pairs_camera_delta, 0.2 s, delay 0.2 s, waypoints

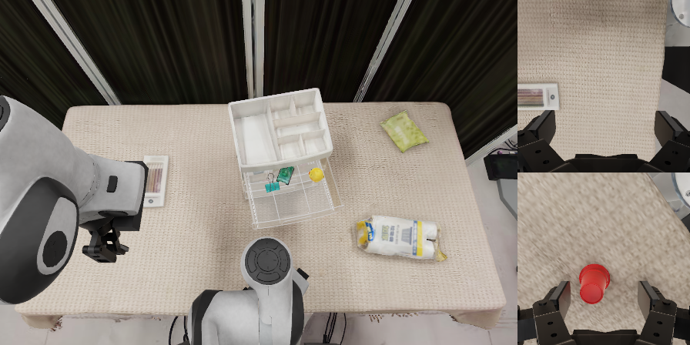R 11 248 793, -1 35 94, -62 73 -28, 58. L -230 87 563, 2 39 92, 0 92 -39, 85. Camera 854, 0 -39 -92

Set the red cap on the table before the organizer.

R: position x=+1 y=-11 z=-28 rotation rx=-0.6 ry=-0.1 rz=+0.0 grip=-1
